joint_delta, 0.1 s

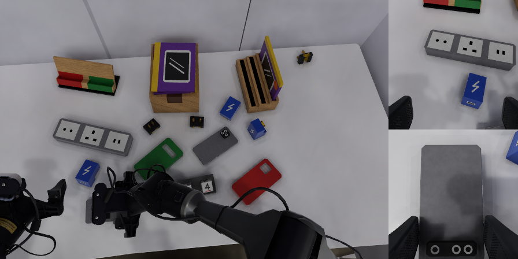R joints 57 117 -83 23 35 -50, 212 142 37, 1 51 -86, 100 0 1, 58. L joints -10 47 -35 4 35 -9, 251 273 166, 71 -8 -70, -10 -99 2, 79. Camera 100 -34 799, 37 -3 -93, -7 -100 0

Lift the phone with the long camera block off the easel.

R502506504496495501488 L509503498505511512501
